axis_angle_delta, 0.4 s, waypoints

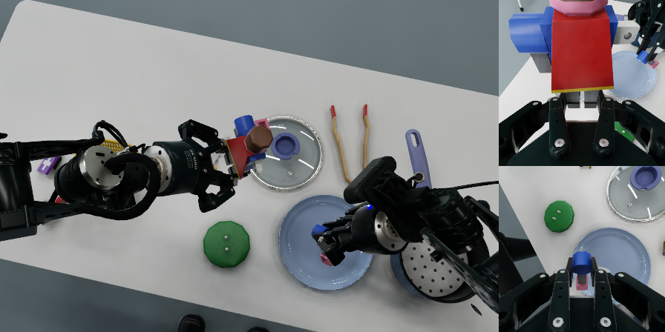R 343 -134 177, -1 45 -89, 80 -53 -28, 26. L 413 35 262, 39 -57 -72, -88 -45 -12, 43. Camera 205 -28 992, 27 5 -96, 19 -98 0

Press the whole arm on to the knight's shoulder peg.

right position: 3.9 7.0 10.0; rotation: -0.76 -0.34 0.55 2.3; gripper: 0.0
left position: -1.8 -2.6 -3.6; rotation: -0.50 0.57 0.65 37.4; gripper: 0.0
